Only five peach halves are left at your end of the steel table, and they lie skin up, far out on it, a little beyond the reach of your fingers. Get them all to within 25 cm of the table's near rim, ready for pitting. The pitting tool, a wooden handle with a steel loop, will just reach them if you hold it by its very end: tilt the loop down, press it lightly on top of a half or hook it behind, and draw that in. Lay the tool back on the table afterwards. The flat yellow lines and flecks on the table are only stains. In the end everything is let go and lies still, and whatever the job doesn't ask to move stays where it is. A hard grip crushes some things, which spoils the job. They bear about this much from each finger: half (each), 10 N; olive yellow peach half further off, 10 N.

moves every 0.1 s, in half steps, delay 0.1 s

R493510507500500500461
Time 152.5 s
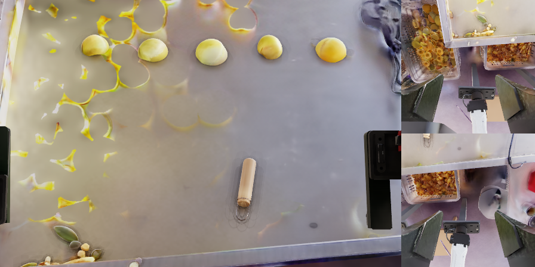C555 R563642319500589545600500501087 L435643320498590544600501503087

R486520514500502500461
R473540528498504500476
R463552539498508500500
R467548542500510500500
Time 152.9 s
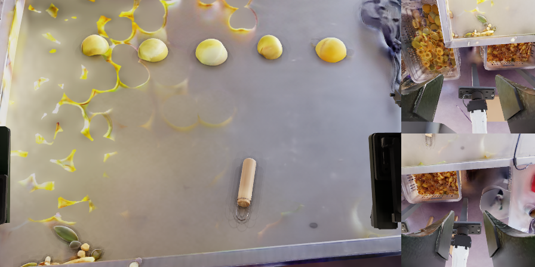C555 R558648321498590543600501503049 L435643320498590544600501503087

R470550548502512500500
R471554554502514500500
R465562557500516500500
R474548548502514500500
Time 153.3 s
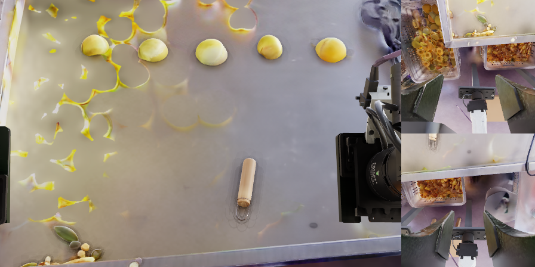C555 R552656327498591541600502500049 L435643320498590544600501503087

R474548548502514498500
R472550548502514498500
R462562553500514498500
R471552542500512498500
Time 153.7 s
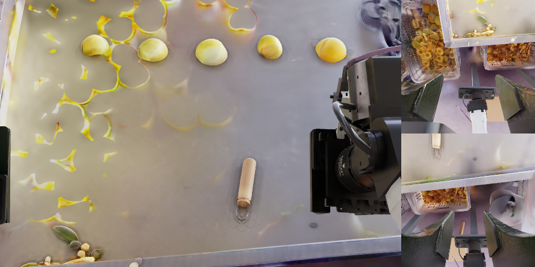C555 R546664334499592540600502497049 L435643320498590544600501503087

R473552544500514498500
R472552546502514498500
R464564551500514498500
R471556540500512498500
